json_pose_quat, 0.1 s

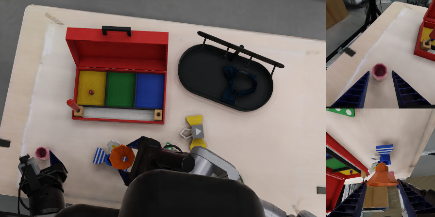R 190 119 123, 9 55 -83, -98 19 2, 66. L 166 362 58, 70 41 -58, 50 -86 0, 50. Camera 137 10 1222, 18 2 -98, 14 -99 0
{"right": {"position": [0.190, 0.119, 0.123], "rotation": [0.220, -0.607, 0.739, 0.192], "gripper": 0.066}, "left": {"position": [0.166, 0.362, 0.058], "rotation": [0.120, -0.858, -0.231, -0.443], "gripper": 0.050}}

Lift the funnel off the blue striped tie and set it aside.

{"right": {"position": [0.196, 0.097, 0.127], "rotation": [0.204, -0.605, 0.748, 0.181], "gripper": 0.025}, "left": {"position": [0.166, 0.363, 0.058], "rotation": [0.122, -0.858, -0.231, -0.442]}}
